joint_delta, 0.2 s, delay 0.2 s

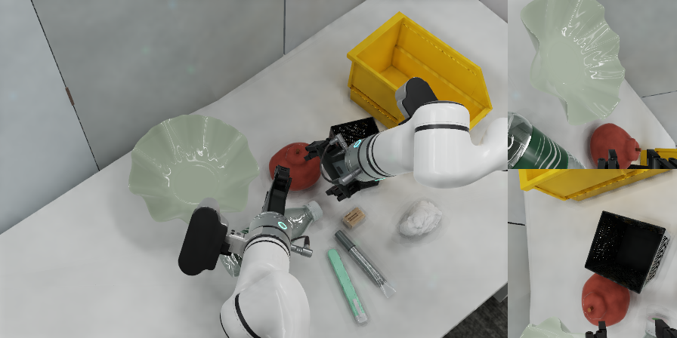R joints 55 129 -107 -72 -176 -84 323, 436 -26 113, 47 1 -88, -88 0 -47, 55. L joints -19 -121 96 78 132 44 -215, 461 46 114, 58 -55 -60, 26 -57 78, 33. Camera 93 366 1011, 40 -30 -87, -61 -79 0

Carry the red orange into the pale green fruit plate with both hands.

R561500465598481511672499 L401486499428614507287500
